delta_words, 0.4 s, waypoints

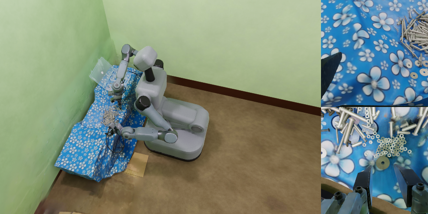R -407 1808 1282, -3 100 -10, -24 9 97, 29. L -469 1719 980, -70 57 43, 54 3 84, 101. Camera 1839, 0 81 58, 100 0 0

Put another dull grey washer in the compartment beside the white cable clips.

R right 4 down 21 near 1 cw 1 open 1
